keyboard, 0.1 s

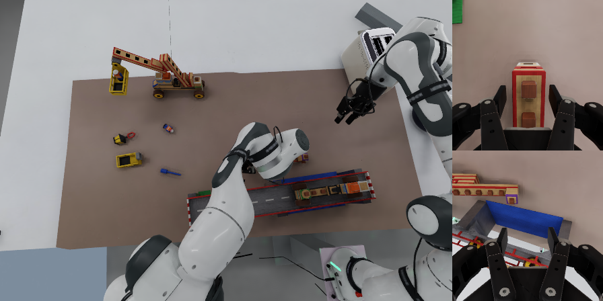R 448 735 288, -28 81 -51, 93 36 6, 56. L 62 886 165, -49 87 -2, -5 -1 100, 57. Camera 934, 1 97 23, 100 -1 0

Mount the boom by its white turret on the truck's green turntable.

L> f2
